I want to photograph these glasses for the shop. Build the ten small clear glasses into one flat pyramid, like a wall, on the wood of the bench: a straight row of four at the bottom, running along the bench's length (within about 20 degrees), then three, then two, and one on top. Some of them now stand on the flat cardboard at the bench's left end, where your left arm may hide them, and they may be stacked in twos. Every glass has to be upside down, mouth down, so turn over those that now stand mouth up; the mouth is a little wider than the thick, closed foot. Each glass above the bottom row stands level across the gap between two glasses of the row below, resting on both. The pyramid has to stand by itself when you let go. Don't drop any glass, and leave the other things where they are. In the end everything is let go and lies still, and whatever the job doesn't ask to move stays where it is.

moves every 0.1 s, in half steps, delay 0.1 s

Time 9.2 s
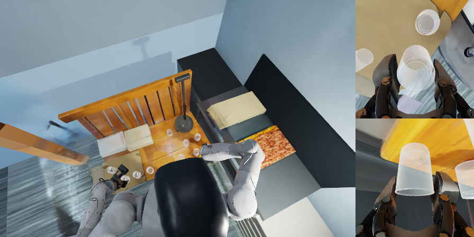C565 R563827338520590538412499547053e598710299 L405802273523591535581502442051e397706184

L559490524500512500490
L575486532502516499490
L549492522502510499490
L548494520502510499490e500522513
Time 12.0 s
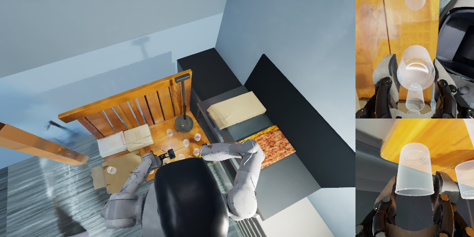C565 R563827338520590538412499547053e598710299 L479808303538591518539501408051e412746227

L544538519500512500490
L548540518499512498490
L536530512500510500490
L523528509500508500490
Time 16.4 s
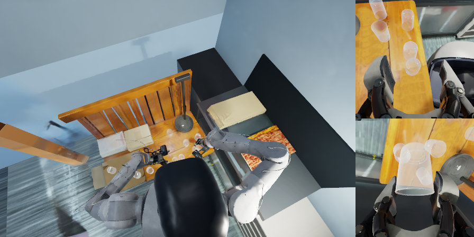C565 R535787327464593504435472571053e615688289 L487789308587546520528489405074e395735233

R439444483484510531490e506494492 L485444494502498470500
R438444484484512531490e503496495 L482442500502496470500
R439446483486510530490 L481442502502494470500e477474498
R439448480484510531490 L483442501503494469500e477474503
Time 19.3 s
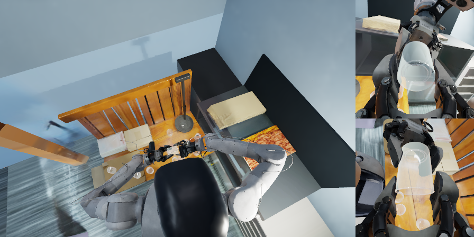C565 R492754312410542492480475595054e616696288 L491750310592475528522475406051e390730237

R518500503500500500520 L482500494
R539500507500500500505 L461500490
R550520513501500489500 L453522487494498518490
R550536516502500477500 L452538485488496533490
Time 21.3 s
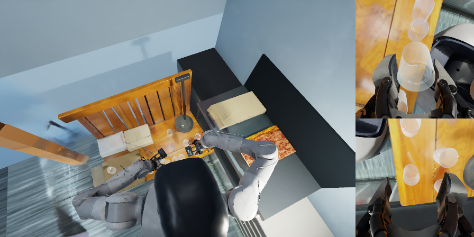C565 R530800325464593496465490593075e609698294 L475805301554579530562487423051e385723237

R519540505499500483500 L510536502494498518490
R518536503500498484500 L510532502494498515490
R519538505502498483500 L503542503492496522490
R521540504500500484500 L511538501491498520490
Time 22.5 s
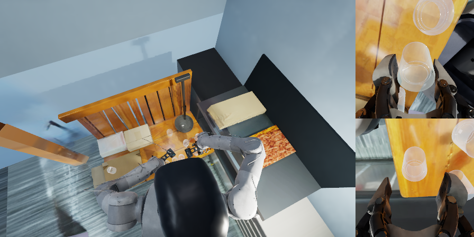C565 R538816327488599497463498593075e598704301 L478823302523595521569499427051e401738247

R507512502 L504510502e518512500
R506512501499498496500 L504510502498500504490e517512499
R506508498 L500508500
R503504497 L500502503
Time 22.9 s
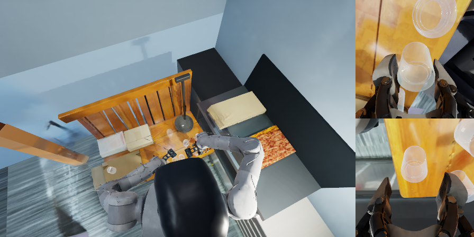C565 R538818328490599497463499593075e597705301 L478825302519596519569501427051e404740248

R504502499 L498500504
R504502499
hold
L501498504
L501498504
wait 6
R497522500 L508510504
R496542498500500497500 L515522506500500503490
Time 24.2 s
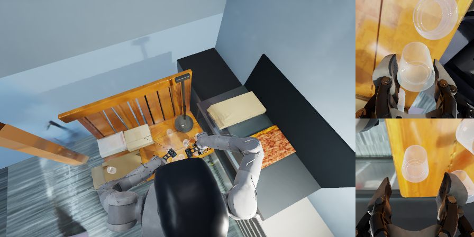C565 R539819328491600497462499593075e597706301 L478825302519596519569501427051e405740248

R496552495 L514524504
R496548495 L508520501
R499532498 L503512500
R499522498 L503508497
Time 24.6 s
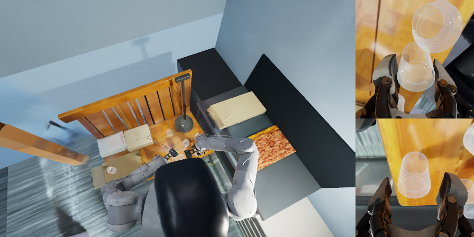C565 R538828328492600497462500593075e593711302 L480829304518597519569502428051e408742250

R497518500 L503508497
R499512498500500500460 L502506496500500500525
R499506498500500500460 L502502496500500500525
R497502500501502502460 L502500496499500498521
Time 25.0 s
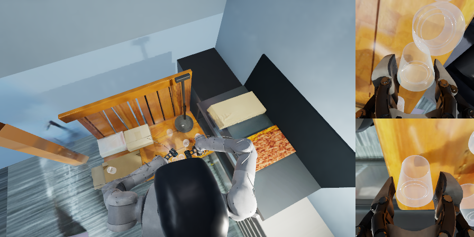C565 R538831327493600497462500593057e591713302 L480830304518597519569502428061e409742250

R497502500500502503460 L502500496499500498505
R499482498498500501460 L501482494
R499462498500500500460 L499462496
R497468503e519490495 L499472498
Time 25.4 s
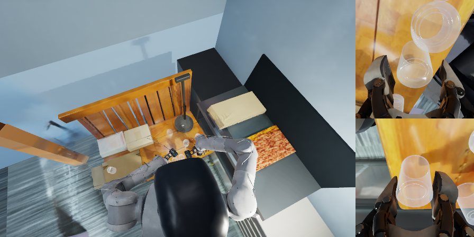C565 R539829327493600497463500593051e592712301 L480828303518597519569501427074e408742250

R494486502e511502494 L500490500
R496498498
R496498498
hold
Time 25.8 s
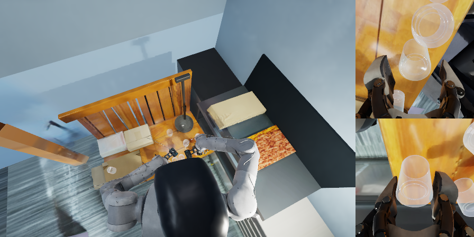C565 R538826327492600497463500593051e594711301 L480825303518596519569501427074e407741249

hold
R490492498498502501490 L499474511504494499500
R485484497498504501490 L498446523509486495500
R486484499 L499448524508488494500
R484486500501502502490 L499462537506490495500
R485484497501504502490 L502468556509488495500
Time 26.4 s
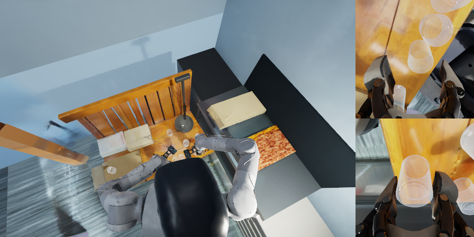C565 R537824327492600497465500594051e594710301 L480817307519595524574502433074e405740249

R482484497501504502490 L502466568511488494500
R482488497500504500490 L503474570509488495500
R482492497500504500490 L502480576509486495500
R479492496 L504484574509486495500
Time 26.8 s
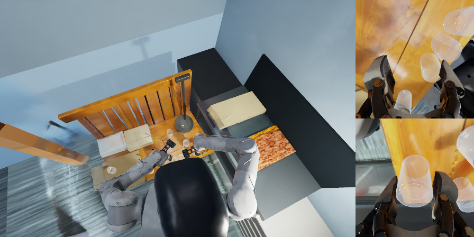C565 R534822326492600497467500595051e593710302 L480812320520593532580504440074e406740252

R478496495501504502490 L502490576509486495500
R476500493 L504492577508486494500
R477500491498504501490 L502494576508486494500
R477502491 L501496577509486495500e536512519
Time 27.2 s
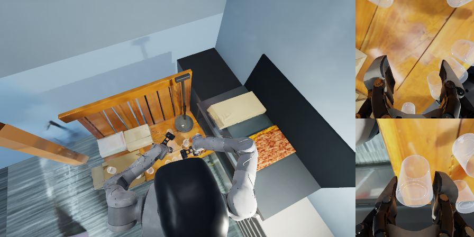C565 R530821325492600498470500595051e592711302 L481810335520590539585504448074e412742257

R478504495500504500490 L502500576509486495500e541512518
R481504495500506500490 L503502573509488495500
R481506495 L501504574507488496500
R483510496501504502490 L501506571507488496500
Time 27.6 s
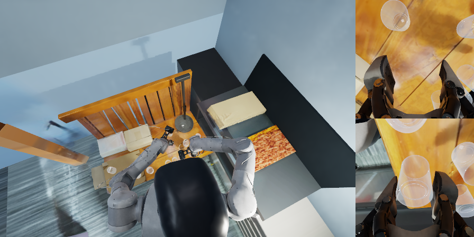C565 R526822323492600498473500596051e589712303 L481810349519587546590503456074e419743261

R485510494e493518495 L502506563507488496500
R489508496 L501506546505492496500
R487506497498504501490 L502506537503492497500
R489506499 L501508533503492497500
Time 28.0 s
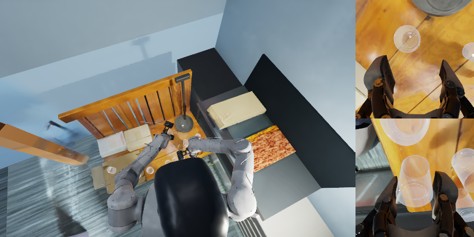C565 R524824322492600498474500597051e588715302 L482811360518584551593503463074e425743266

R492504499 L503508526504494499500
R493504498 L499508521504496499500
R494504499 L502504519503496497500
R493502498 L500504516
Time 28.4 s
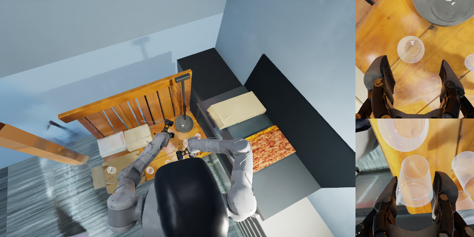C565 R523825322492600498475500597051e587715302 L482813365517583553594502467074e428743268

R494502499500502500490 L503502513502498499500
R494502499 L502502512
R494502499 L503502513502498499500
R494502499 L501502514503496497500
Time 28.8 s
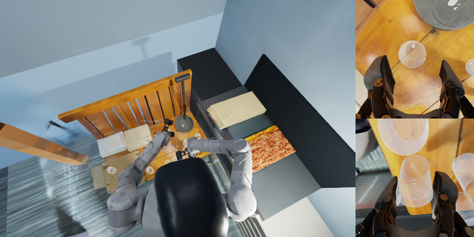C565 R522826322492600498476500597051e586716302 L482814367516582554595502468074e430742269

R496500501 L502502509
hold
hold
hold
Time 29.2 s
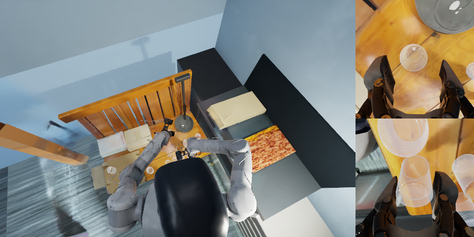C565 R522826322492600498476500597051e585716303 L482814369516582555595501470074e431742270

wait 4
R493510498 L497520505
R486520496500502500490 L493540511
R488524495 L493552511
R493520495 L496546511
R499512498 L499530506
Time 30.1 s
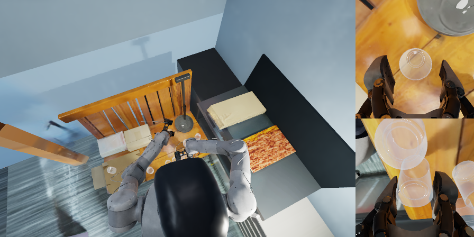C565 R519829322492600498477500597051e583718302 L482821371517581556595501470074e435742272

R499510498 L498520504
R502508499 L502518506
R500506497500500500525 L501512504501502502460
R502504499500500500525 L500506500500502503460
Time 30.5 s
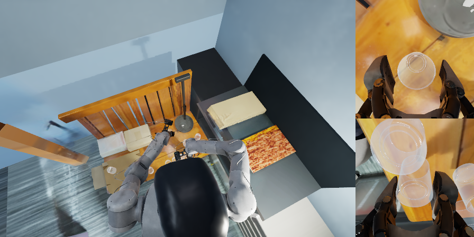C565 R519830322492600498477500597052e582719302 L482826372516581556595501470068e438741274

R502502499500500500522 L499502498498500501460
R502500499500500500505 L500502497500500500460
R502482496 L500482497500500500460
R502462496 L500462497500500500460
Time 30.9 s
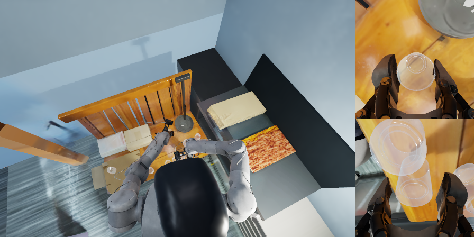C565 R519830321492600498478500597075e582719302 L482825372516582555595502470053e438741274

R500470500 L501470502
R500490503 L501490502
hold
hold
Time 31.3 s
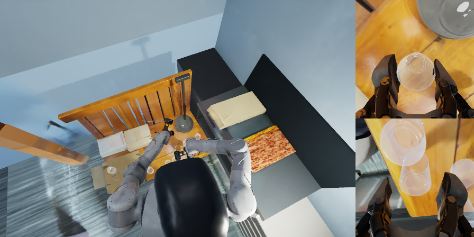C565 R519826321491600498478500597075e585717303 L482821372516581556595501470053e435742272

hold
R498478488 L498478488502500490490
R495456478 L501456479504500479490
R491442476492508512500 L503446475505502475490
R491440479482518522500 L504444473507502474490
R499440486479522525500 L504446471507500474490
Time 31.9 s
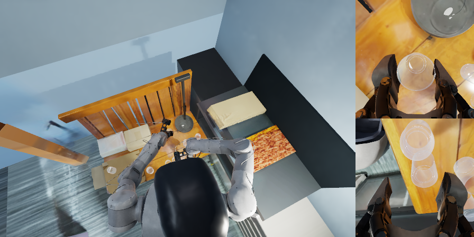C565 R518818317486599494482504598075e590714302 L482813368528577558595489469053e428744266

R497438487480522526500 L502446470507500474490
R500438490479522525500e561496468 L503446469507500474490
R501438492479522525500e556498464 L502446467507500474490
R501440494479524525500 L503448466507500474490
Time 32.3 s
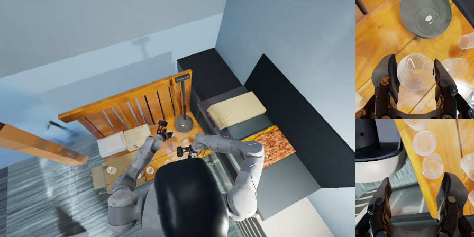C565 R518805314467593482496518598075e602711297 L483802362542567561591472469053e420746256

R503440495479522525500 L502450467507500474490
R506438501482522525500 L502450467507500474490
R507438502481524524500 L501448466507500474490
R508438504479522525500 L502448465505500475490
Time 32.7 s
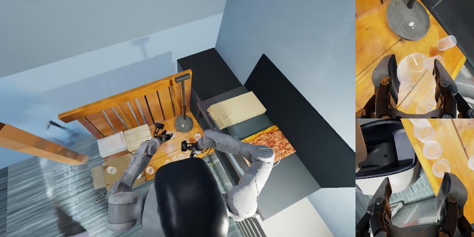C565 R519793312447581475508534594075e611709290 L484792355554555564584456467053e415746246

R508438506480522526500 L502450465505500475490e495504447
R510440510481524524500 L503450466507500474490e498504447
R509440508481522524500 L501450466507498474490
R508440509479522525500e526504463 L501450466507500474490
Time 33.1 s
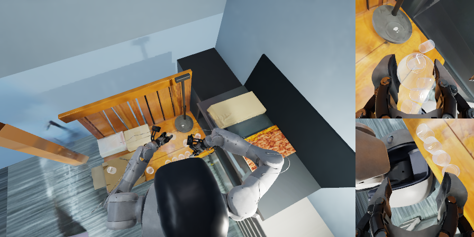C565 R520781313429566474515550585075e618707283 L484781348563541566574443465053e413747236

R509440511479522525500e525506464 L502450465505500475490
R510444512479524525500 L501450466505500475490
R509444514479524522500 L502448465507500474490
R506444513479522522500 L499452464505498475490
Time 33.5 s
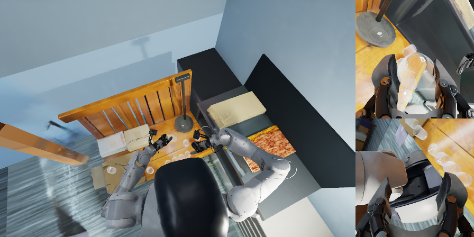C565 R521768315415547478518566573075e623707276 L485771341570526567562431462053e412746227

R501442514479522525500 L502452462505500475490
R499442514479522525500 L504450463507500474490
R495444512479522525500 L502452465507500474490
R485446513479522525500 L502452465505500475490
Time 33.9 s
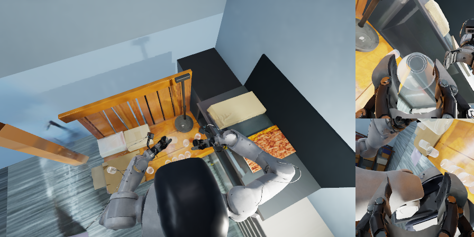C565 R521755318405528488516580558075e626706272 L485761334573509568548423459053e412744219

R479448512478520523500 L502450465505500475490
R467454507478520523500 L504448463506500472490
R458460503479522525500e500520487 L504450463506500472490e518496462
R454474494479518522500e498526491 L505456468505500475490e521496465
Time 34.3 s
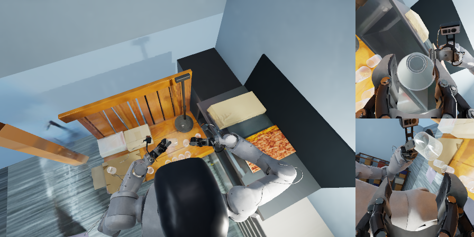C565 R515745321400509501509590543075e627707269 L485751327573492568532416456053e413743212

R458484490482516520500 L504462473505500481490
R463488489487512516500 L502468477503500485490
R478494492492506509500 L501480486502500490490
R481498492492504506500 L502484490502498493490
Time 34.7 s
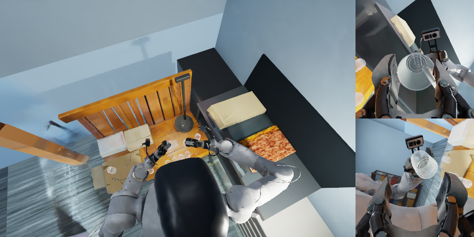C565 R508741321401497512501595533075e626711269 L486744322572481567521414453053e415742207

R481500495491506508500 L502482490502498490490
R480500491492506509500 L504482486502500490490
R482500491495504507500 L504486489502502493490
R485500491495502504500 L505488491501502494490
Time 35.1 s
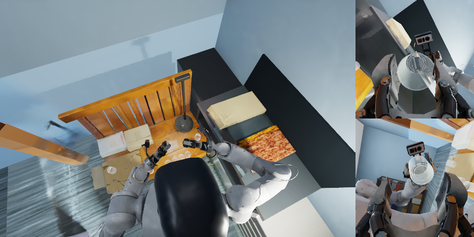C565 R504740321402493517498596528075e625713269 L486741320570477568517414452053e416742205

R486500493495504504500 L505488491501500494490
R488500495494504505500 L505488491501500494490
R488500492494502505500 L505488491502500493490
R489500493 L504490492503500495490
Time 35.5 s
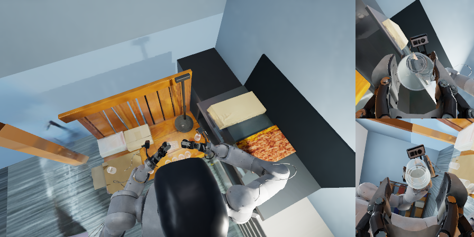C565 R502740320402491520496597525075e625714270 L486739319569474568514414452053e417741204

R493500495 L503494495
R497500497 L503498497
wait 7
R481500495
R461498493501502502500
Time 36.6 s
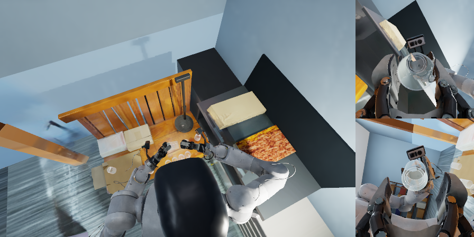C565 R500740319403490521495597524075e624715270 L486738318569472567513414451053e417741204

R453496490
R456498490
R468500493
R478500492
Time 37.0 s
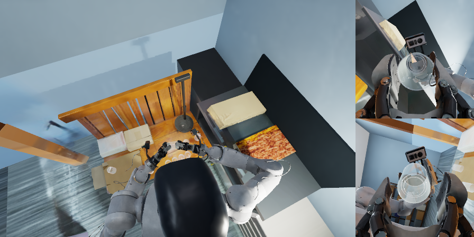C565 R492740318403489521495597524075e621718274 L486738318569472567513414451053e417741204

R489500496500500500460
R496498498500500500460
R498500501500500500460
R498500501500500500460
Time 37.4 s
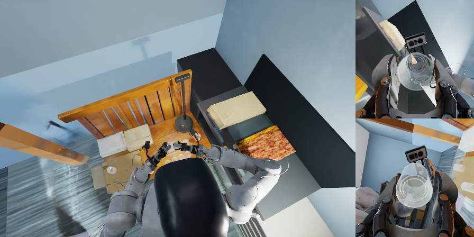C565 R490740317403489521495597524051e619719275 L486738318568472567513414451053e417741204

R498500501500500500460 L500500500500502500523
R498500501500500500460 L500500500500502500523
R519500505 L481500495500500500520
R540500511 L461502493
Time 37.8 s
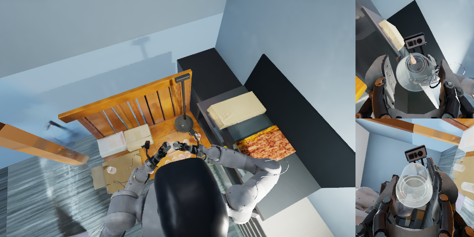C565 R490740317403489520494597524051e620719275 L486738318569471567512414451073e416741204

R543516514505500488490 L443518490494500515500
R533530509509498477490 L435530486492502528500
R524522507509498480490 L447524489492502525500
R515520503507498484490e508496488 L447526489494500521500
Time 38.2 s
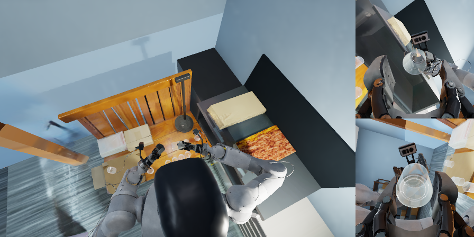C565 R497744319402498519504596527051e623715272 L476741315572481567521414454075e408735201

R513526500509496482490e507500489 L440532487495502522500
R514528501509498480490 L432538486492502525500
R509518505507500486490 L451528491494500518500
R508516504505498488490 L453528490494500518500
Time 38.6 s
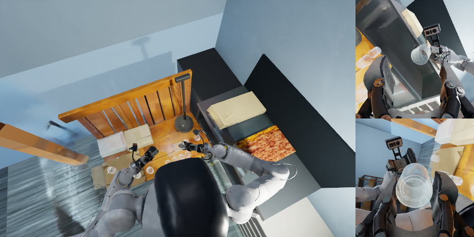C565 R500750319402511517516593532051e625714270 L465746313574494567532416457075e400727199

R508526501506496482490 L443536487494500521500
R511532504509498480490 L432540486493500524500
R508520504507498486490 L453530490494500518500
R506520501507498486490 L452528492494500518500
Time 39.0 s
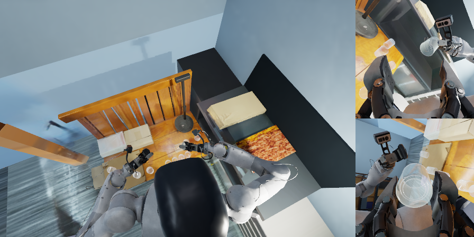C565 R502756319404522516526589537051e625713270 L455753310575507566543419460075e395720197

R507528502509498482490 L443534487494502521500
R507530499508496481490 L432540486493502524500
R504518499504498486490 L451530491494500518500
R503518500507498486490 L451530491494500518500e495486494
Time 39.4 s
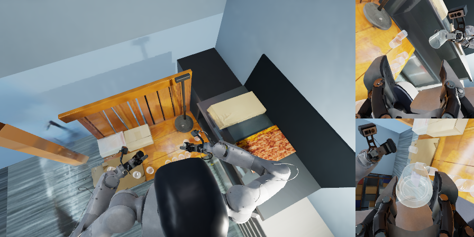C565 R503762319407533516536584541051e625713271 L445759307574519565553424462075e391714196

R504526499509496482490 L443536487494500521500e495484494
R506530501508496481490 L430540487493500524500
R503518500505498488490 L451528491494500518500
R502520499505498488490 L451528491494500518500
